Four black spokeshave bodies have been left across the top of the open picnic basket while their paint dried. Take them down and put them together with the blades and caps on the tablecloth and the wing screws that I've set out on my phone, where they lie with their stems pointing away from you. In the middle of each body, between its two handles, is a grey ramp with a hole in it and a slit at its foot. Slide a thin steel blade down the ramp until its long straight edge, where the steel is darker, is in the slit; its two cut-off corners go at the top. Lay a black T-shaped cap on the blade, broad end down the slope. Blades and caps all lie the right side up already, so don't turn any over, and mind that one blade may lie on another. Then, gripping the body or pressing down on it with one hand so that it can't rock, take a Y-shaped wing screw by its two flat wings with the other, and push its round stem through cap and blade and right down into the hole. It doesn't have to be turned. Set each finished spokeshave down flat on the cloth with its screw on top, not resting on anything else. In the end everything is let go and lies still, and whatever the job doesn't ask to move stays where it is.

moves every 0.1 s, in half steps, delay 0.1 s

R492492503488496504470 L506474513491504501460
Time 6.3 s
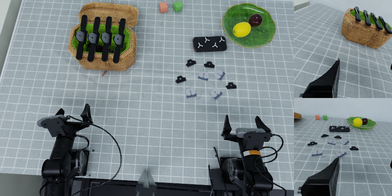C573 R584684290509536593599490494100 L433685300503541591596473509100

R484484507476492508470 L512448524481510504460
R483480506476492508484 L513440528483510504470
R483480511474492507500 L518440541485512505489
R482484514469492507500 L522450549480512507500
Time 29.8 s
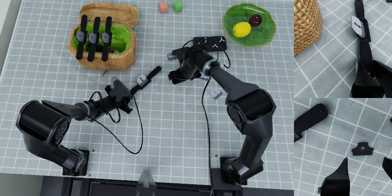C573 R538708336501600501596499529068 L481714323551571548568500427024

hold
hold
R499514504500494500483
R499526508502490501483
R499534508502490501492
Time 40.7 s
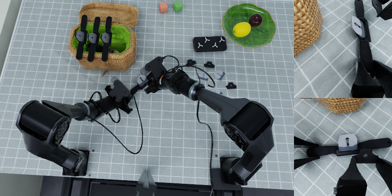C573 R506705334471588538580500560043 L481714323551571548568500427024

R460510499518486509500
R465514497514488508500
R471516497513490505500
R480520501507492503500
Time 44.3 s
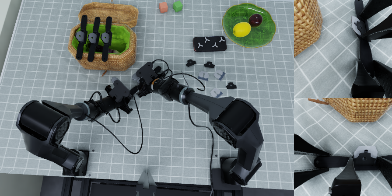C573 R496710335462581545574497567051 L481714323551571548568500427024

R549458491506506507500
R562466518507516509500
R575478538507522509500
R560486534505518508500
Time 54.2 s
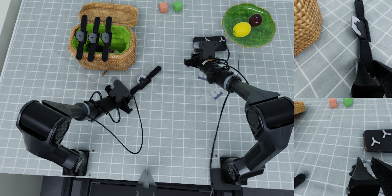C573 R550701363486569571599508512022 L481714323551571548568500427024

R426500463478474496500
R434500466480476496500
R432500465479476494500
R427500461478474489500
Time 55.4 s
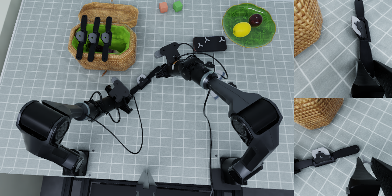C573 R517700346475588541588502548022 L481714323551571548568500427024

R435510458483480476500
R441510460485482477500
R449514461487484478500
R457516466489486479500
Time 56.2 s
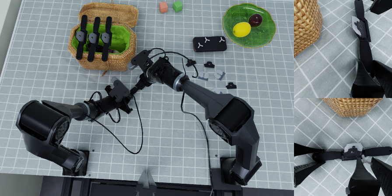C573 R499701336486595529577492563022 L481714323551571548568500427024

R489514489495498492500
R493516495496498494500
R496516500496500494500
R495516502
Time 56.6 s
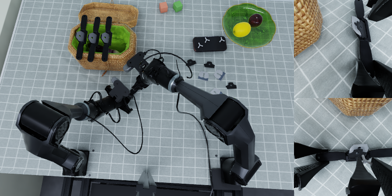C573 R497702335488595528576490565022 L481714323551571548568500427024

R493518502
R494516498
R497512497
R500508496
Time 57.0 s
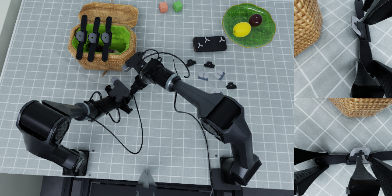C573 R496704336489595528576490565022 L481714323551571548568500427024

R501506496
R502506494
R502508494
R502506494
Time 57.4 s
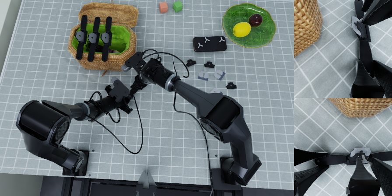C573 R496704336490596528576489565022 L481714323551571548568500427024

R501504496
hold
hold
hold
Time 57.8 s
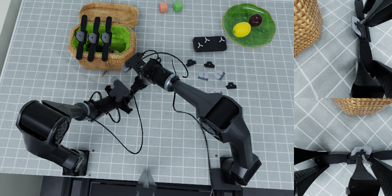C573 R496705336491596527575489565022 L481714323551571548568500427024

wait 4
R498500499
R496500499
R496500499
hold
R501504498
R501506498
R503510499498498499500
R503514499
R503516497
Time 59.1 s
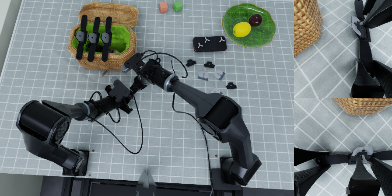C573 R496706335491596526576489565022 L481714323551571548568500427024

R501516496498500499500
R501516496498500499500
R503516499498500499500
R501512498
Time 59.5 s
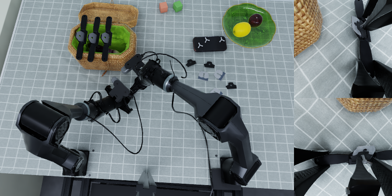C573 R496707335492596525575489565022 L481714323551571548568500427024

R500512500
R500510500
R500510500
R500510500
R501510498
R500510500
R500510500
R500506500
hold
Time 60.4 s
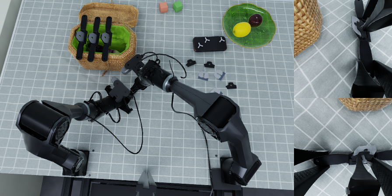C573 R496708335492597525575489565022 L481714323551571548569500427024

hold
R502502501
R502500501
R503500503
R503498503
R503498503
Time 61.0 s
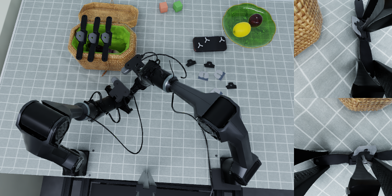C573 R496708335492596525575489565022 L481714323551571548569500427024

R503498503
R503500503
R502502505
R500504506
R496506509
R496506509
R498504510
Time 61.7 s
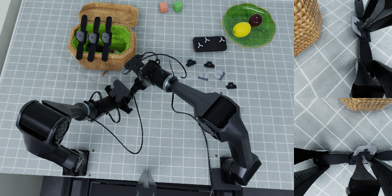C573 R496708335492596525575489566022 L481714323551571548569500427024

R499504508
R499504508
R499504508
R499504508
R500504506
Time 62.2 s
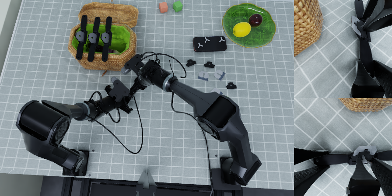C573 R496708335492597525575489566022 L480714323551571548569499428024

R498504506
R498504506
R500504506
R500504506
R500504504
R500504504
R500504504
R500504504
R500504504
R499502502
R501500498
R501500498
R501500496
R501498496
R503500499
R504500501
R506498502
R505498504
R507498505
R507500505
R507500505
R507498505
R507498505
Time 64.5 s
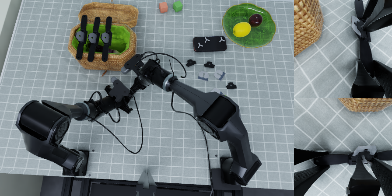C573 R496708335492597524575490566022 L480714323551571548569499428024

R503500503
R501502503
R499504504
R497506503
R497504503
R497504503
R497504503
R497504503
R497504503
R497504501
R497504501
R497504501
R497504501
R497504501
R497504503
R497504503
R497504501
R498502499
R500500496
R501500496
R503498497
R504498500
R506498500
R506498502
R507498503
R507498505
R509498505
R509498505
R509498505
R509498505
R509498505
R505500504
R501502503
R499500497
R497502497
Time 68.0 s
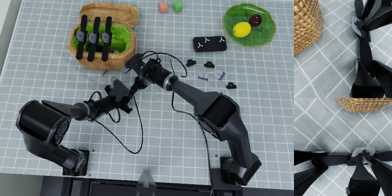C573 R496708336491596525575490565022 L480714323551571548569500428024

R495502496
R495504496
R498500495
R498498493
R498498493
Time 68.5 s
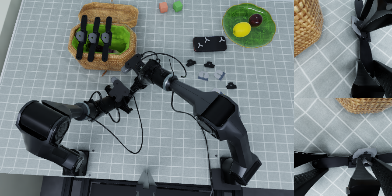C573 R495709336491596525575490565022 L480714323551571548569500428024

R498498493
R500498494
R500498494
R500498496
R501498496
R501498496
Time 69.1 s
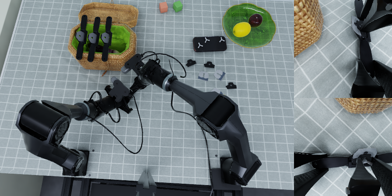C573 R495709336491596525575490565022 L480714323551571548569500428024

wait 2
R500500500
R497502501
R497504503
R496504505
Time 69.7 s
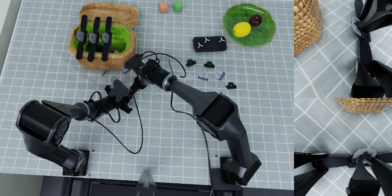C573 R495709336492596525575490565022 L480714323551571548569500428024

R497504501
R497504501
R497504501
R497504501
R497504501
R499504502
R499504502
R497504501
R497504501
R497504501
R499504502
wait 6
R498502499
R498500499500500500514
